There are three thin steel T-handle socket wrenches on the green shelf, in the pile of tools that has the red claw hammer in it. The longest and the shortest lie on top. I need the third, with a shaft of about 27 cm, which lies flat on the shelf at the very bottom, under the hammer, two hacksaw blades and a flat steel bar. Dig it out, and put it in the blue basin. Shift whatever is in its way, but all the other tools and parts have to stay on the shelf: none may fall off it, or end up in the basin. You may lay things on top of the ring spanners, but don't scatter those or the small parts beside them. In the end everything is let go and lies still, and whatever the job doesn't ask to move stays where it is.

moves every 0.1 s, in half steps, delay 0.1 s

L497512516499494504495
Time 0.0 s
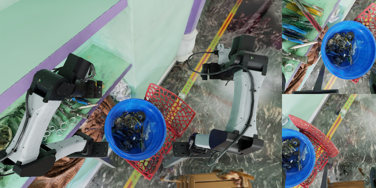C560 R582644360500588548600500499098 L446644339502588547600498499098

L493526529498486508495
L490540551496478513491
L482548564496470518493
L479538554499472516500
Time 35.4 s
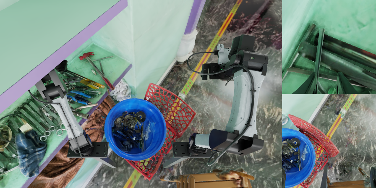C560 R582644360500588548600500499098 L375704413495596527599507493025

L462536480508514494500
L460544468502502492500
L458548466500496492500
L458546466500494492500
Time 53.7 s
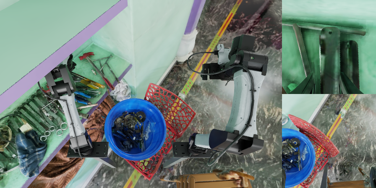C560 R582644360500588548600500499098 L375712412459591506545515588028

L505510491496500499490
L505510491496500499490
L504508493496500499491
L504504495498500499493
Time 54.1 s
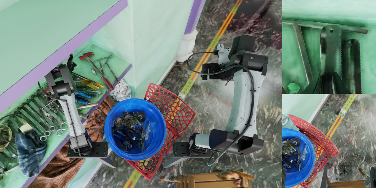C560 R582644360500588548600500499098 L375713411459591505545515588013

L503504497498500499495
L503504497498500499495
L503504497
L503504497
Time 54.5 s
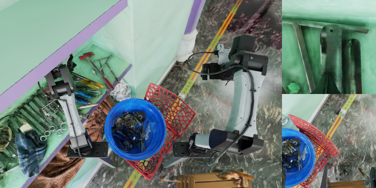C560 R582644360500588548600500499098 L375713411459591505545515588000

L503504497
L503504497
L504492499
L504480501
L515480517
L523480541
L532486558515508500500
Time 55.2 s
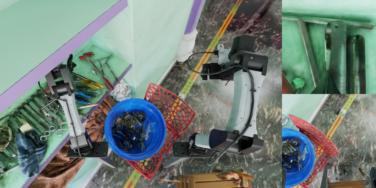C560 R582644360500588548600500499098 L376712410460592502544518588000

L543492564521514498500
L546492561522518496500
L548498542512514495500
L542492534508512496500
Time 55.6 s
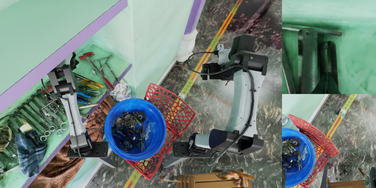C560 R582644360500588548600500499098 L379713418459591510547511588000

L535490534506508495500
L530492537506508495500
L529496534506506495500
L527496527505506497500
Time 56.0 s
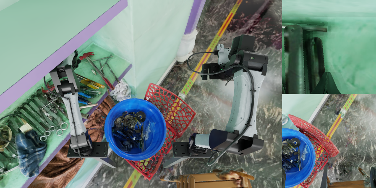C560 R582644360500588548600500499098 L381713421460591512549510587000

L526498523505504497500
L522502522505504497500
L519502519505504497500
L517500518505504497500
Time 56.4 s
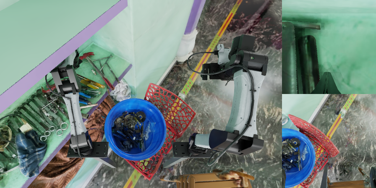C560 R582644360500588548600500499098 L383715422460591512549511586000

L517496518507504498500
L517496518505504497500
L517496514503504497500
L517496512503504497500
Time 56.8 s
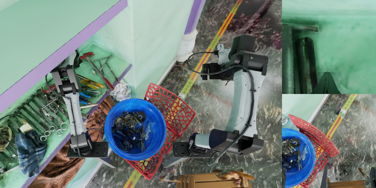C560 R582644360500588548600500499098 L383715422460591513549510586000

L517496512503504497500
L517494512503504497500
L517494512503504497500
L519494514503504497500
L517496512503504497500
L517494514505504497500
L517494514505504497500
L517494514503504497500
L517496512503504497500
L517494512503504497500
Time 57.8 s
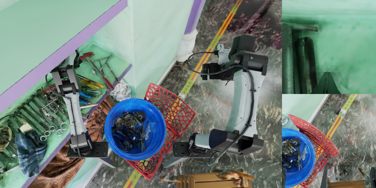C560 R582644360500588548600500499098 L383715422460591513549510586000

L517494512503504497500
L517494512503504497500
L517494512503504497500
L517494512503504497500
L517494512503504497500
L513494511
L508496509
L501498504
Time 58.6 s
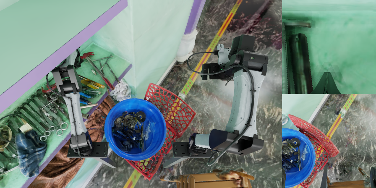C560 R582644360500588548600500499098 L385715424461591514551508586000

hold
hold
hold
hold
L492486491500500500520
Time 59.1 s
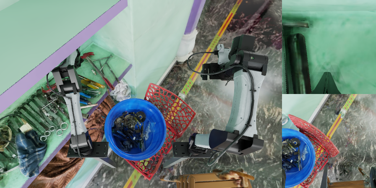C560 R582644360500588548600500499098 L385714424462591515551508586000

L488472484500500500520
L470466461496496501532
L458458441494492500521
L446454431494492500510
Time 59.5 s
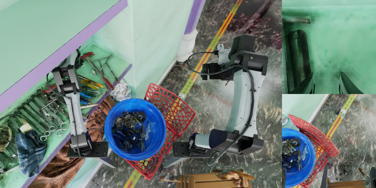C560 R582644360500588548600500499098 L385716422462592512551510585034

L439452433497490503500
L452456451499494504500
L468470469
L479480481
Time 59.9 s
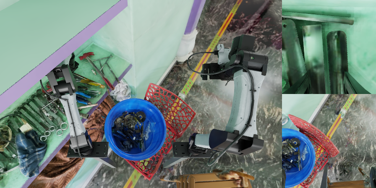C560 R582644360500588548600500499098 L379714413463593506547513587039

L482490484
L482500484
L482500484
L485504483
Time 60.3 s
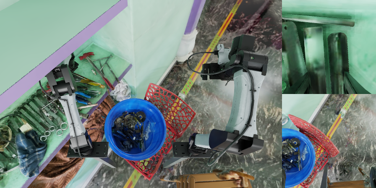C560 R582644360500588548600500499098 L379714413462592508547512587039

L485510481
L485510481497498501495
L486510479498498499495
L488510479496498499490
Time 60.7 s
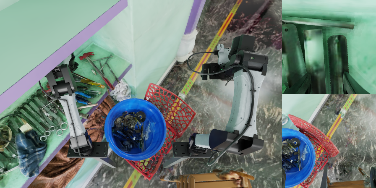C560 R582644360500588548600500499098 L378714414461591509547512587037

L490508478497500497490
L490504480497500497490
L493506481497500497490
L493506483497500497490
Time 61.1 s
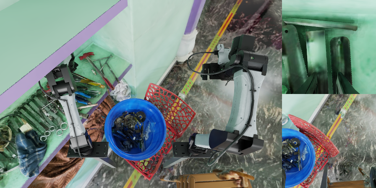C560 R582644360500588548600500499098 L377715413460591509547512588022

L495506484497500497490
L497506484497500495492
L497506484497500495493
L497506484497500495495
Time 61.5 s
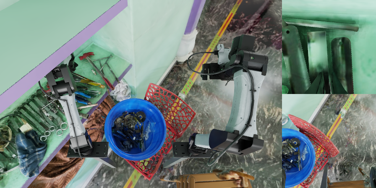C560 R582644360500588548600500499098 L377715413459591508547513588008

L497506484497500495495
L497506484
L497506484
L496506486
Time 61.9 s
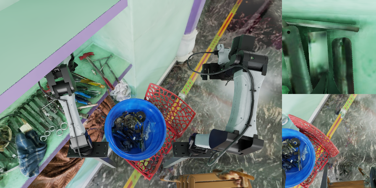C560 R582644360500588548600500499098 L377715413460591509547512588000

L498506487
L498492487496500499505
L499478489
L499478491
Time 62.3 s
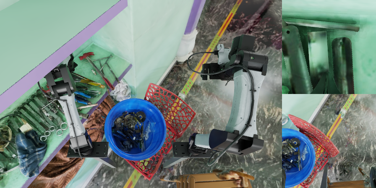C560 R582644360500588548600500499098 L377715413461592509547511588000

L497480497
L494480500
L494480500
L494480500
L494480500
L494480500
L493480502
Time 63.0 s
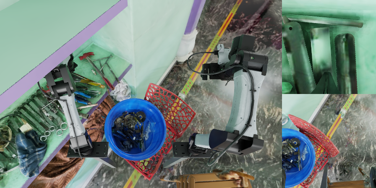C560 R582644360500588548600500499098 L377714412462592507547512587000

L494480505
L494482506
L493482508505500504500
L493482508505500504500
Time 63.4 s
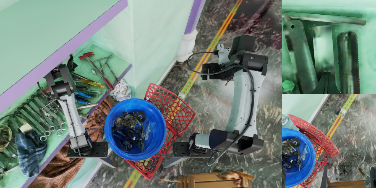C560 R582644360500588548600500499098 L377714411463593507547513587000

L494482506505500504500
L494482506505500504500
L494482505
L494482505
L494482505
L494482505
L494482505
L494482505
L494482505
L494482505
L494482505
L494482505
L494482505
L499460510503498505514
L503438518503498505510
L528432524508494509511
L554452521507490513505
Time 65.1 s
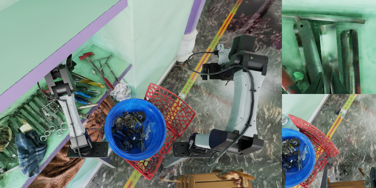C560 R582644360500588548600500499098 L377708410463593505547514587012

L552482508501490511500
L567472513506490514509
L570462510507486517509
L578454499505484518500
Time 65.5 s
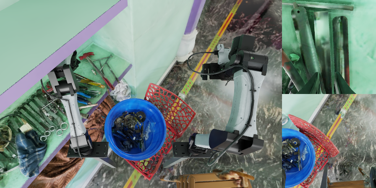C560 R582644360500588548600500499098 L386706410461592501544517588021

L584456499509482519509
L585458504514482521509
L582462499516480522505
L582478486515480519509
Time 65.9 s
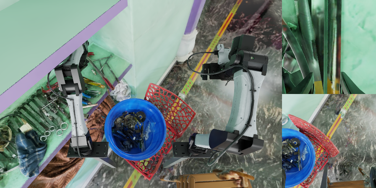C560 R582644360500588548600500499098 L400702408456590498538521590032

L579496475513480519509
L577508470512482516505
L570510465513484512508
L560508469518486510507
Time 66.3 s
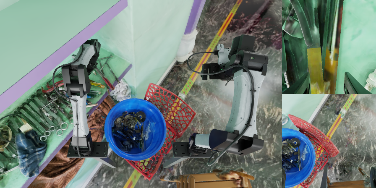C560 R582644360500588548600500499098 L413703403451587495531522592042

L548502473519488506500
L538496478517490505500
L529496480516492503500
L526500483514494502500
